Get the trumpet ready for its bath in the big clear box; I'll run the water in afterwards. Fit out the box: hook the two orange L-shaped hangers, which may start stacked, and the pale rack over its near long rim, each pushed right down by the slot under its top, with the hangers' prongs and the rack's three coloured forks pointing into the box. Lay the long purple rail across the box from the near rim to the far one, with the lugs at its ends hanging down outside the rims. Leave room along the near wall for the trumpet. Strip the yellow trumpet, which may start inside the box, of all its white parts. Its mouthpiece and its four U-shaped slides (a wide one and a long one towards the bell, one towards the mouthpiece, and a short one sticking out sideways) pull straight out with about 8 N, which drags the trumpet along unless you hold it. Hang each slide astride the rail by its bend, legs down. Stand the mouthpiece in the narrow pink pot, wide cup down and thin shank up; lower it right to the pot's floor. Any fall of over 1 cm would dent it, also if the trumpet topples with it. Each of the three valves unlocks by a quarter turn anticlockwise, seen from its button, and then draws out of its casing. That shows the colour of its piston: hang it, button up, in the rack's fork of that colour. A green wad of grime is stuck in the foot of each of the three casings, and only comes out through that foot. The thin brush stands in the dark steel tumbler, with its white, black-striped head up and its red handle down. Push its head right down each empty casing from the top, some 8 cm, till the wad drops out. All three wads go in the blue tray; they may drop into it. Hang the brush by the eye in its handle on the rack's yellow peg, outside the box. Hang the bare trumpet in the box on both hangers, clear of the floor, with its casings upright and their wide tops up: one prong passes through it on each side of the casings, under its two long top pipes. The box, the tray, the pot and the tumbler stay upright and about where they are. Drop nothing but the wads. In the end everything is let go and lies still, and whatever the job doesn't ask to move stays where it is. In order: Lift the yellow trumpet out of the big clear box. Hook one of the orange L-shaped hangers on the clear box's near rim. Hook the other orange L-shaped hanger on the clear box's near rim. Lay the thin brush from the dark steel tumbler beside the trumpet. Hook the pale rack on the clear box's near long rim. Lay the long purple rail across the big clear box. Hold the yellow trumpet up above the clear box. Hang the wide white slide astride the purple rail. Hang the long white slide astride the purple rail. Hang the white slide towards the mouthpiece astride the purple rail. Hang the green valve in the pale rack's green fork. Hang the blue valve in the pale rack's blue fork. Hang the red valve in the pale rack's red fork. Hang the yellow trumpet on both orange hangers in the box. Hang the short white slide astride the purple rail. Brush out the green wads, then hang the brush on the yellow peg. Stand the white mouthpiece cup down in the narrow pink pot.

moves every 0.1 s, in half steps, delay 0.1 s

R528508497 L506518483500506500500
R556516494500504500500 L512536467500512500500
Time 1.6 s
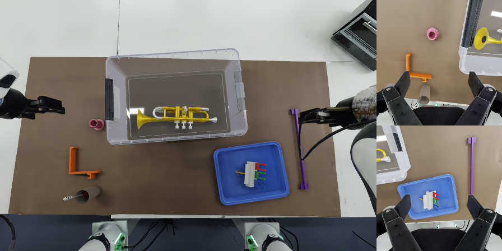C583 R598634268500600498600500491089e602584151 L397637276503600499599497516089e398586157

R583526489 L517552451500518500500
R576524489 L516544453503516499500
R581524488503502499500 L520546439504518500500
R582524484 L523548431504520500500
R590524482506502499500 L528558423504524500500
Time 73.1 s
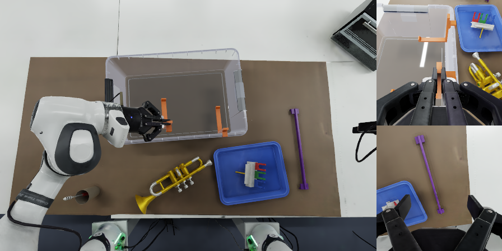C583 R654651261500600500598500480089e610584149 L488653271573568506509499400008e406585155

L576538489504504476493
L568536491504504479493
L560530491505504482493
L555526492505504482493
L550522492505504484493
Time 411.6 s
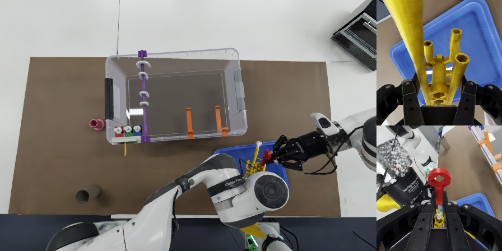C583 R569653238416541463494559580012e607584154 L568683212525596484410529533057e441609178

R507500497
R507500497
R506500499
hold
hold
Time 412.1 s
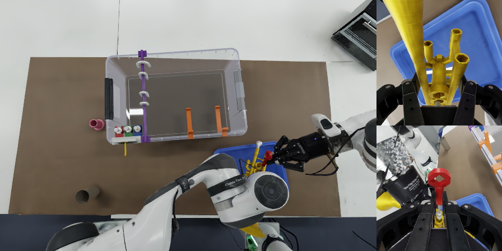C583 R570653238416540464493558581012e607584153 L568682212525596485410529533057e441609178

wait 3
R499506494
R498512489
R498520484
R499524483
R500530478
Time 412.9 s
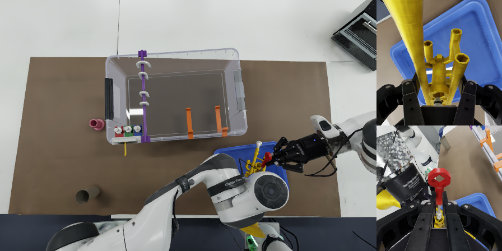C583 R570655236416540464492558581012e607584153 L568682212525596485410529533057e441609178

R500536474
R502544468
R502548463
R502548463
R502542468
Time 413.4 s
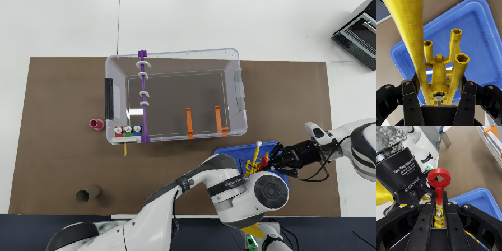C583 R570663231416540463492558581012e608584151 L569682212525596485410529533057e441609178

R501536472
R504530476
R502528478
R504528479
R503518485
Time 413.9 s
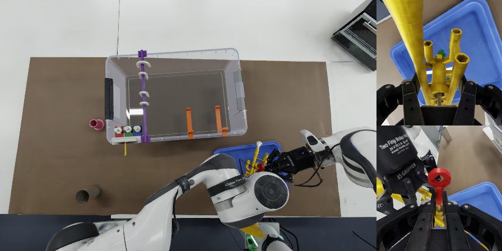C583 R570670226416540463492558581012e608583149 L569683212525596485410529533057e441609178

R503508492
R502476516
R499448535
R499444538
R498426551
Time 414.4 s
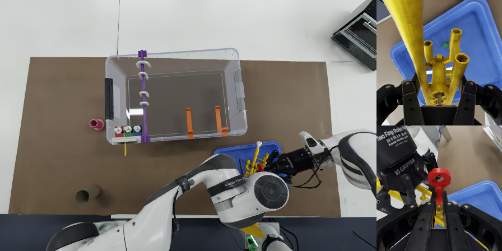C583 R570669226416541464492556583012e608583149 L569683212525596485410529533057e441609178

R498418558
R497428553
R495424559494502501490
R493426562493502503490
R493432559493502503490
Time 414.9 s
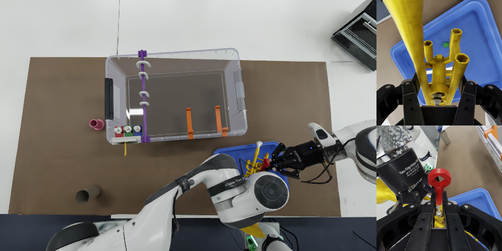C583 R570659232417543465492554584012e608583148 L569682212525596485410529533057e441609178

R501460560491502503490
R507488559491502503490
R509504553488502504490
R510512551488502504490
R509512549490502505490
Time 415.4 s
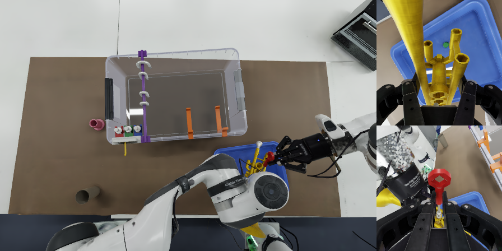C583 R571653238417545465494554584012e608584151 L569682212525596485410529533057e441609178

R506508547491502506490
R506504542493500507490
R503500535493500507490
R503502528493500507490
R502506523496500507490
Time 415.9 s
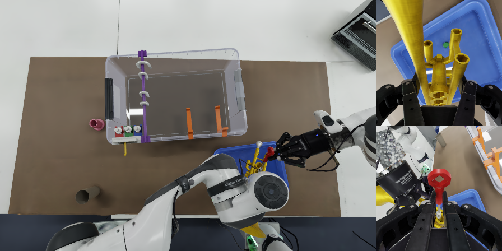C583 R573656241417544465494556583012e607585156 L569682212525596485410529533057e441609178

R501510517496500507490
R499508516496500507490
R499506516496500507490
R499504516496500507490
R499504516496500507490
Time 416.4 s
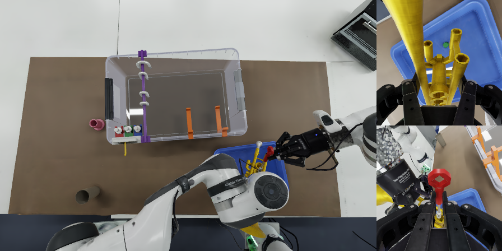C583 R573657241417544465494556583012e607585157 L569682212525596485410529533057e441609178

R499502516496500507490
R499502516496500507490
R499502516496500507490
R500500514
R501498513
R499496509
R500494504
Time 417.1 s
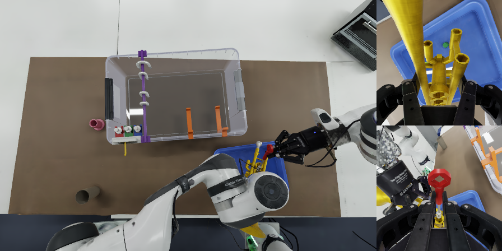C583 R573658243416540464493558581012e607587160 L569682212525596485410529533057e441609178

R498494499
R499496497
R498498496
R499500494
R499500494
R499500494
R499500494
R499500494
R499500494
R499500494
R499500494
R499500494
R498500496
R499498497
